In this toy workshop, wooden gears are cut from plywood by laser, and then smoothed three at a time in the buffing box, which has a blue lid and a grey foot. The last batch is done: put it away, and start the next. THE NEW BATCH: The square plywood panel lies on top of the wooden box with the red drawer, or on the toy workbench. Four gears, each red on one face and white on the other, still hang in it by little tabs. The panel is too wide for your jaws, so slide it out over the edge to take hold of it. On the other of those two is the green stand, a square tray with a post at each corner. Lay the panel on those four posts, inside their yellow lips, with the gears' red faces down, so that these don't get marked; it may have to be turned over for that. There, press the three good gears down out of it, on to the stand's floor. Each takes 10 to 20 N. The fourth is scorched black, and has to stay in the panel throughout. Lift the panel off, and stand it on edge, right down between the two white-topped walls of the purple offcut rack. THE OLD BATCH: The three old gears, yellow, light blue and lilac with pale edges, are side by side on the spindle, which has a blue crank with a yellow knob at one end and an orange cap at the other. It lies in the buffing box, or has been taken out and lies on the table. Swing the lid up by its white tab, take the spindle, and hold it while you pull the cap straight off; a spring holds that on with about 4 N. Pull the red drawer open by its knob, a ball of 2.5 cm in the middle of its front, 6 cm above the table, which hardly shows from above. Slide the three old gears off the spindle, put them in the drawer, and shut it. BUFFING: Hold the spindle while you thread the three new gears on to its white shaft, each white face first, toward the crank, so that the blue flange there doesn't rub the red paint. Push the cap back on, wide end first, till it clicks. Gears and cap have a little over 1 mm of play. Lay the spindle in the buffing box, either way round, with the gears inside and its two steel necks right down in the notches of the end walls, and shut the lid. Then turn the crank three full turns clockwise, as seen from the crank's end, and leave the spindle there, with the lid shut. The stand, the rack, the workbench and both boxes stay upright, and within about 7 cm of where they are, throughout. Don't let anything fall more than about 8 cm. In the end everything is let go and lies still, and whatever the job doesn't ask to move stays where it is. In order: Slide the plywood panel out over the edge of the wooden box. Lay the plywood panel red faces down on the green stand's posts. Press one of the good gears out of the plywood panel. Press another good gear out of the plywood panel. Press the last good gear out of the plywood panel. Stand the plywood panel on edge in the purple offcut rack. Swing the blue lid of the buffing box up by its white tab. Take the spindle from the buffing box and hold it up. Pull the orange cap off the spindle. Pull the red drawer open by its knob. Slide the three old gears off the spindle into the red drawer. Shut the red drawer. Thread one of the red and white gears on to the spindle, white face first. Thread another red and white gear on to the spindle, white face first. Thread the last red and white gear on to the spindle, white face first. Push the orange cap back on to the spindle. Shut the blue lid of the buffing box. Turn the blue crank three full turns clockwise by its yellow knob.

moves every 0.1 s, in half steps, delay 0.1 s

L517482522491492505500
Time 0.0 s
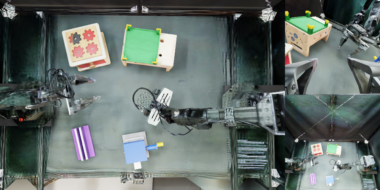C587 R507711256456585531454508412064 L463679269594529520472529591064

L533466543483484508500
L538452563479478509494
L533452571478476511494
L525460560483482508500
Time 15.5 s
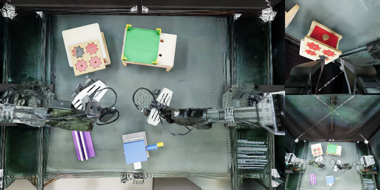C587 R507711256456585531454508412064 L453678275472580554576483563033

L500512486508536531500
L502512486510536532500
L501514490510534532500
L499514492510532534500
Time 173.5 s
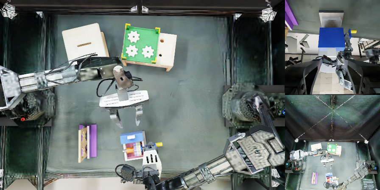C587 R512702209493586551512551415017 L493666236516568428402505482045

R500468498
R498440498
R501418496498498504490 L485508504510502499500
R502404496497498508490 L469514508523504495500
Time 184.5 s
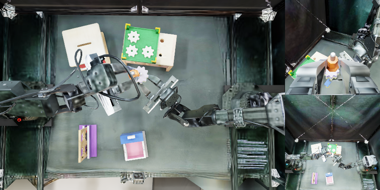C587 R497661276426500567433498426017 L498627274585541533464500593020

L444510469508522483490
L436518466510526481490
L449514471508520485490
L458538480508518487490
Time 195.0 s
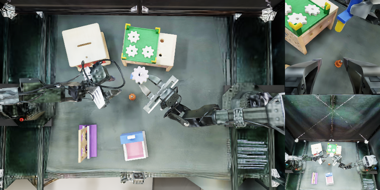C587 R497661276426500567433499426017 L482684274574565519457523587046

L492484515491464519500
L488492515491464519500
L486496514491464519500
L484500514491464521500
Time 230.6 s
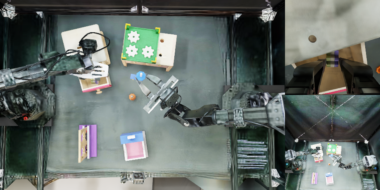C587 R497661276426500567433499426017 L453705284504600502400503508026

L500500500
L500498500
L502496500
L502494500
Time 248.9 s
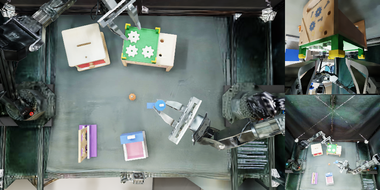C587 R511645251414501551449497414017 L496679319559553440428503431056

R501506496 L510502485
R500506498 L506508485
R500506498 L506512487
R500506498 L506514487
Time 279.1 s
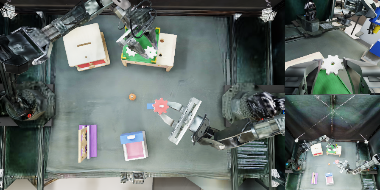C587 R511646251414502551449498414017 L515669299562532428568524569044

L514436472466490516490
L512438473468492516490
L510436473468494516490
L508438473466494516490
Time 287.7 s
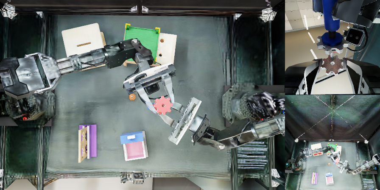C587 R511646251414502551449498414017 L518626249540462416410500457043

L497498496
L499498496
L499494496
L499496496
L499496496
L499494496
L499494496
L499496496
L498496498
L499496496
L498494498
L499496496
L498496498
L498496498
L499494496
L498494498
L498496498
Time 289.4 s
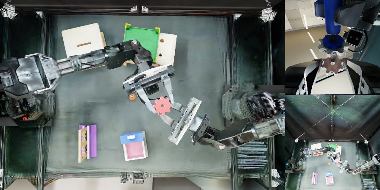C587 R511646251414502551449498414017 L518626249540461417410500457043

L498496498
hold
L500496498
L500498498
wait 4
L502504502
L504510502
L506512503498500498490
L504512502
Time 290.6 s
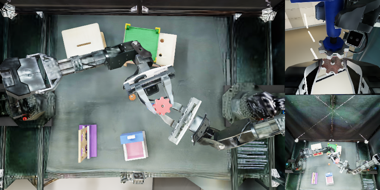C587 R511646251414502551449498414017 L518627249539460417409499458043

L502512500
L500514500
L502518502
L502518502
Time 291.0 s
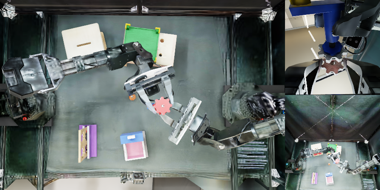C587 R511646251414502551449498414017 L518629249538459417409500458043

L502522502
L502518502
L502518502
L500520502
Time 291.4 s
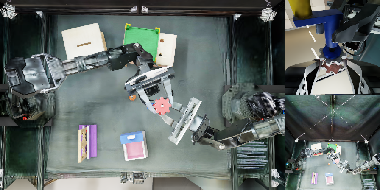C587 R511646251414502551449498414017 L518631249538459417409501458043

L502524502
L500520502
L502512502
L502508502
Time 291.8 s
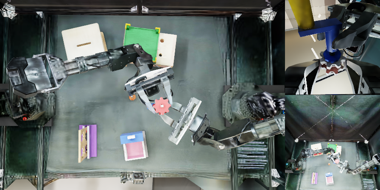C587 R511646251414502551449498414017 L518634249538459417409501458043

L502506502
L502506502
L502506502
L502506502
L502504502
hold
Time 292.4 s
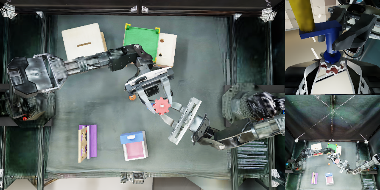C587 R511646251414502551449498414017 L518634249538459417409500458043

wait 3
L500502500500498502516
L500500500500498500516
L500498500500500500513
L496494499
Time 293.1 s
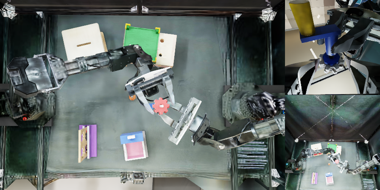C587 R511646251414502551449498414017 L518635249540460417410499457057

L496494499
L496494499
L496494499
L484492528
L475494555
L479494556
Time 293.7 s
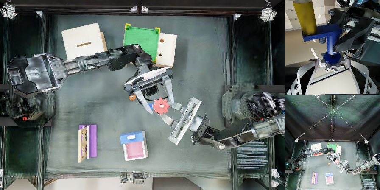C587 R511646251414502551449498414017 L517635250538460417409500458058

L471476551502498496500
L461458537503500492500
L446416515508500483500
L436386496511500477500
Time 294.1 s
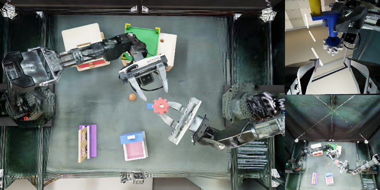C587 R511646251414502551449498414017 L512632259538460417410502457058

L455396504512488483500
L475418519511478493500
L504452535509468509500
L519474541506462517500
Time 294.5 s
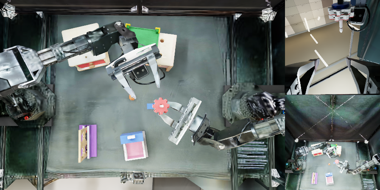C587 R511646251414502551449498414017 L506617261542462417413511451058

L527490540503460521500
L527496540501460522500
L525498542501460522500
L523500543501460522500
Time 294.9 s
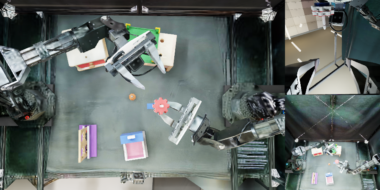C587 R511646251414502551449498414017 L511617268565471429427502432058

L521502543501460522500
L518506545501460522500
L515508542499460522500
L510512544499460522500
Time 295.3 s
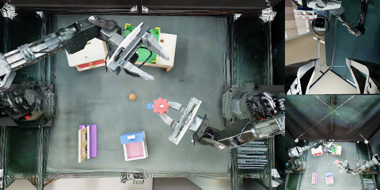C587 R511646251414502551449498414017 L515619275583482447445493417058

L509516543499458522500
L507518539499460522500
L505522537499460522500
L504528533499462524500
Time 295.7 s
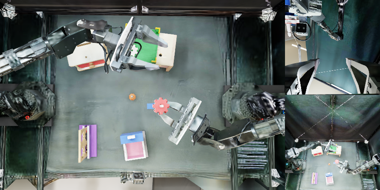C587 R511646251414502551449498414017 L517623284595495471470486406058

L500536528499462524500
L498540528501462522500
L496548528499462524500
L494552528499462524500
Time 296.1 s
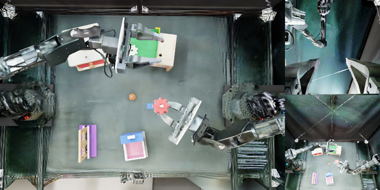C587 R511646251414502551449498414017 L517630290599509494496483401058

L490560529501462524500
L486566528501464524500
L480568530501464524500
L476572529501466524500
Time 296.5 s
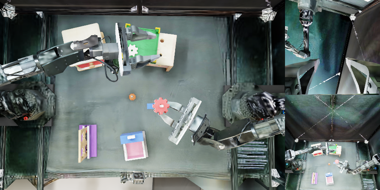C587 R511646251414502551449498414017 L515641296595525517522484404058

L481550520502476518500
L477550519502478516500
L471558522504476519500
L471556520502478518500
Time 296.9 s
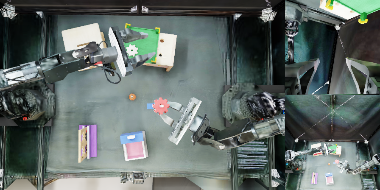C587 R511646251414502551449498414017 L511652300587536533539489409058

L467556518504480517500
L461560519506480517500
L459562519510480519500
L462556513510486517500
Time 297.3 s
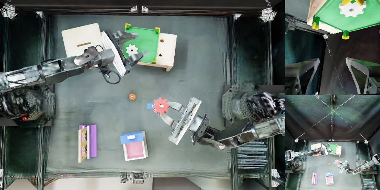C587 R511646251414502551449498414017 L504662305577546544553493415058

L467552508506490515500
L473546505504492513500
L479538503504494513500
L484534502503496510500
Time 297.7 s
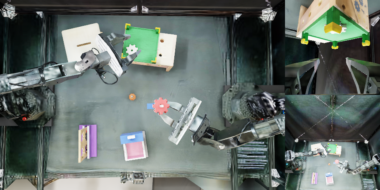C587 R511646251414502551449498414017 L498670307570551551559500420058

L488530500503498508500
L494526499501500506500
L498526498
L500528498
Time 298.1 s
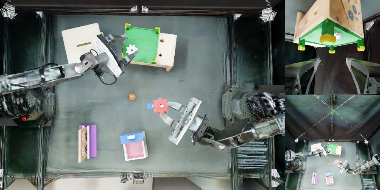C587 R511646251414502551449498414017 L496674307567552553561502421058

L498528498
L498526498503500504500
L500520500
L500514500
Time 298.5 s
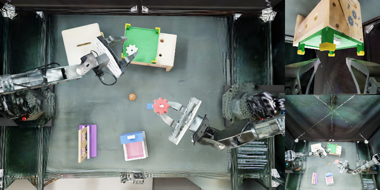C587 R511646251414502551449498414017 L495677307566553553561502421058

L502512496
L502512496
L502508496
L502510496
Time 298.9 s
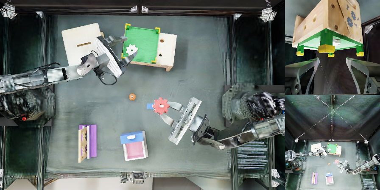C587 R511646251414502551449498414017 L495677307566553553561502421058

L502508498
L502508496
L502508496
L502508498
L502508496
L502508496
L502508496
L502506496
L500504498
hold
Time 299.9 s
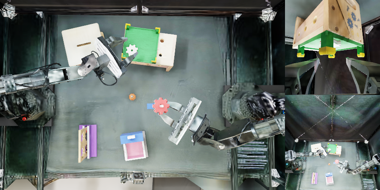C587 R511646251414502551449498414017 L495678307566553553561503421058

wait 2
L502506500
L504514499
L506516499
L504514499
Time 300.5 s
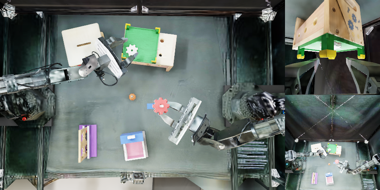C587 R511646251414502551449498414017 L496679307566553553561503421058

L502512498
L500516498
L500516498
L500512500
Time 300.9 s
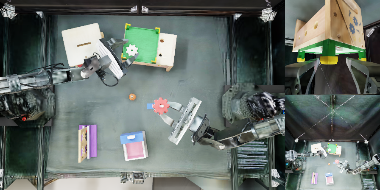C587 R511646251414502551449498414017 L496682307566553553561503421058

L500512500
L500514500
L500514500
L500512500
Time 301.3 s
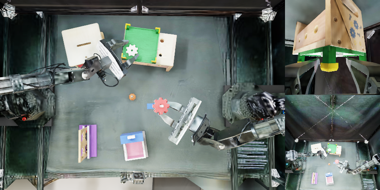C587 R511646251414502551449498414017 L496684307566553553561503421058

L502512500
L500516500
L500516500
L500514500
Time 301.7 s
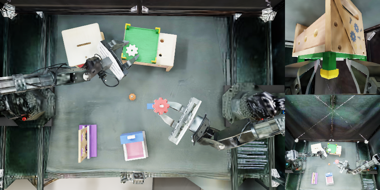C587 R511646251414502551449498414017 L496686307566553553561503421058

L498518500
L500500500500500500500
L500500500
hold
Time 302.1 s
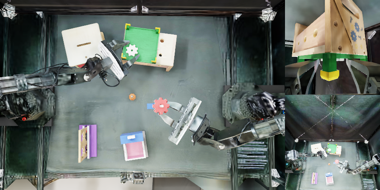C587 R511646251414502551449498414017 L497686307567551554561504421058

hold
L500502500500500500460
L500502500498500500460
L500502498500500500460
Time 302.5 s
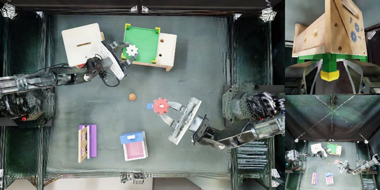C587 R511646251414502551449498414017 L497686307567552554561504421045

L500502498500500500460
L500502500500500500460
hold
hold
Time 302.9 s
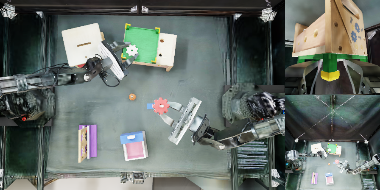C587 R511646251414502551449498414017 L497686307567552554561504421045

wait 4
L498480500
L498458500
L502436502
L508416503501500494490
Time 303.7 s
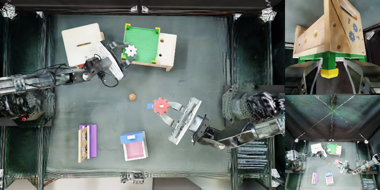C587 R511646251414502551449498414017 L496685306565554553560506420045

L515408506513504494490
L519406507525508495490
L524410503534512498490
L526410501540514499490
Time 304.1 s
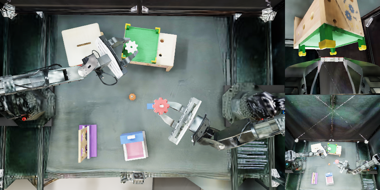C587 R511646251414502551449498414017 L497674307567550555556515419045

L527412497542516501490
L527410493546516502490
L526410489546516500490
L526408485546516500490
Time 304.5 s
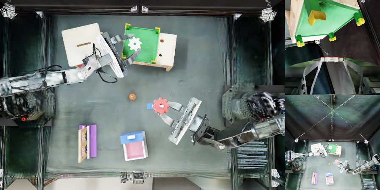C587 R511646251414502551449498414017 L500664306570539560547537420045

L524408483546516500490
L525408481546516500490
L523408477548514500490
L521410475548514500490
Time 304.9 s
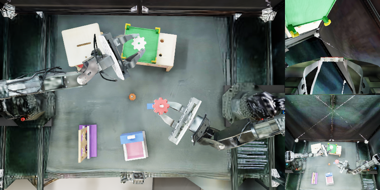C587 R511646251414502551449498414017 L504654303575526561538558428045

L520410472548512500490
L520410470548512500490
L518412468549512498490
L516414468549510498490
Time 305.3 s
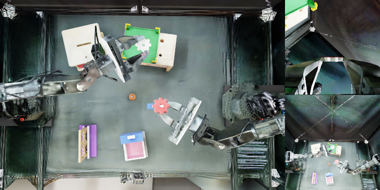C587 R511646251414502551449498414017 L507644299579513560530577444045

L512416469551508498490
L513418465549508498490
L511420465551508498490
L511422465551508498490
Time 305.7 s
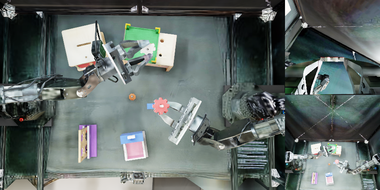C587 R511646251414502551449498414017 L510635293583499556524591465045

L508424467551506496490
L506426467551504496490
L504430466551502496490
L506432469551502498490
